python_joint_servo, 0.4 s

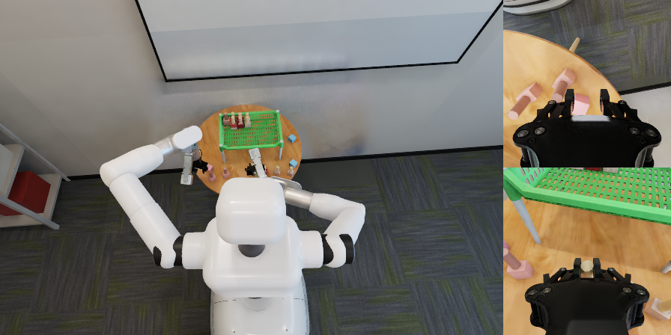R joints 44 28 -78 -101 73 17 -54, 487 -1 112, 78 25 -58, 31 -95 1, 15. L joints -102 39 127 -81 29 -55 -41, 458 246 126, -1 0 -100, 15 99 -1, 29. Camera -194 -13 1340, 48 1 -88, -1 -100 -2
right.servo_j([0.761, 0.480, -1.353, -1.756, 1.274, 0.291, -0.941])
right.gripper.move(0.015)
left.servo_j([-1.788, 0.684, 2.223, -1.406, 0.500, -0.960, -0.716])
left.gripper.move(0.029)

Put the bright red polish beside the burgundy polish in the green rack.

right.servo_j([0.891, 0.484, -1.218, -1.916, 1.476, 0.479, -1.081])
right.gripper.move(0.000)
